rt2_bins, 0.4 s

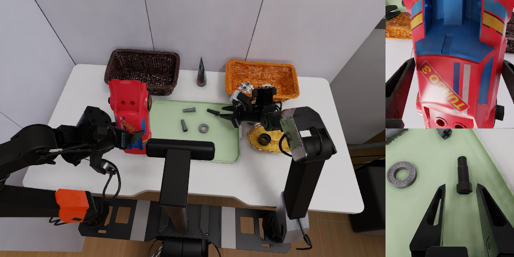R 394 -119 49, 33 80 -50, 92 -39 -1, 31. L 197 175 224, 67 -32 -67, 28 95 -17, 90. Camera -109 -34 799, 49 3 -87, 8 -100 1

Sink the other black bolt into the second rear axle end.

0 131 133 119 128 129 133 172 128 128 128 128 128 128 119
